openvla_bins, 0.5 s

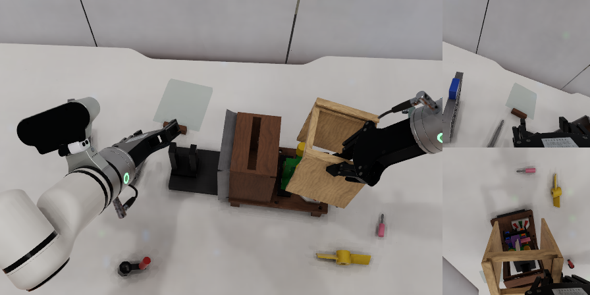R 159 24 647, -59 30 75, -26 80 -53, 12. L -102 -23 730, 24 -35 91, 91 -25 -34, 58. Camera 776, 0 -46 -89

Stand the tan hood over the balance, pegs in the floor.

113 143 161 143 135 91 0 130 121 159 104 102 175 243
